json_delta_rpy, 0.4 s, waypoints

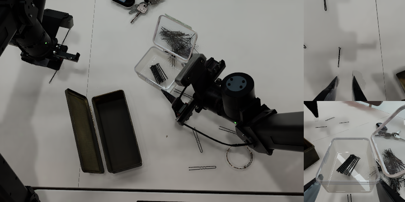R 317 -8 69, 54 76 -36, 81 -58 0, 78. L 351 287 69, -2 -1 -100, -27 -96 2, 21. Camera 4 -1 844, 32 6 -95, 3 -100 -5

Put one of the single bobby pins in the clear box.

{"right": {"position": {"x": 0.1, "y": -0.1, "z": 0.0}, "rotation": {"roll": 0.1, "pitch": 0.0, "yaw": 0.0}, "grip": 0.57}, "left": {"position": {"x": 2.4, "y": 20.6, "z": -24.3}, "rotation": {"roll": 0.8, "pitch": 0.0, "yaw": -5.9}, "grip": 0.25}}
